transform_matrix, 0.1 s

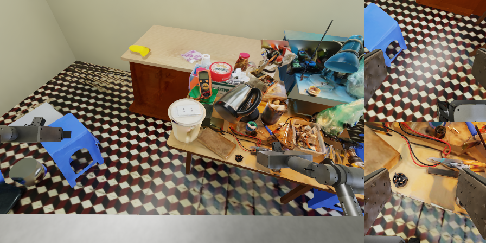R 456 -359 160, 65 1 -76, 2 -100 1, 60. L 441 443 295, 57 0 -82, 1 -100 0, 78. Base. Camera 85 0 800, 64 -1 -77, 0 -100 1
right matrix: 0.762 0.022 0.647 0.456 0.023 -1.000 0.008 -0.359 0.647 0.009 -0.762 0.160; gripper: 0.060
left matrix: 0.820 0.008 0.572 0.441 0.009 -1.000 0.001 0.443 0.572 0.004 -0.820 0.295; gripper: 0.078
base: 0.000 0.000 0.000

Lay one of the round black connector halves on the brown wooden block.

right matrix: 0.797 0.045 0.602 0.463 0.041 -0.999 0.021 -0.328 0.602 0.008 -0.798 0.115; gripper: 0.058
left matrix: 0.820 0.010 0.572 0.441 0.011 -1.000 0.002 0.443 0.572 0.004 -0.821 0.296
